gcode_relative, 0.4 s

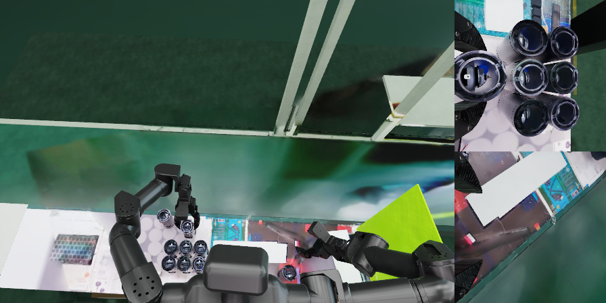R 250 -317 213, 33 38 -86, 77 -64 0, 85. L 319 201 160, -50 2 -87, 2 100 1, 59. Camera -4 28 1489, 48 -1 -88, 1 -100 1

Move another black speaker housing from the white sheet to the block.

T1 G91 G1 X0.0 Y0.0 Z0.0 A0.0 B0.0 C0.0 S85.5
T2 G91 G1 X-12.7 Y2.8 Z-30.1 A0.0 B0.0 C0.0 S52.3
